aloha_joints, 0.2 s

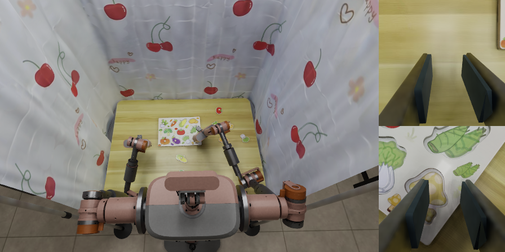R joints 129 -100 -109 -73 11 87 -13, 533 -58 45, 35 26 -90, 59 -80 0, 27. L joints -96 -100 116 -123 16 114 -17, 448 308 90, 34 0 -94, 0 -100 0, 25. Camera -122 6 1382, 48 0 -88, -2 -100 -1
[-1.677, -1.740, 2.022, -2.147, 0.285, 1.982, -0.295, 0.32, 2.252, -1.747, -1.901, -1.268, 0.184, 1.523, -0.222, 0.34]

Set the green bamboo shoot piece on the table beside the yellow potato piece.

[-1.677, -1.740, 2.022, -2.147, 0.285, 1.982, -0.295, 0.33, 2.332, -1.743, -1.717, -1.161, 0.007, 1.526, -0.076, 0.34]
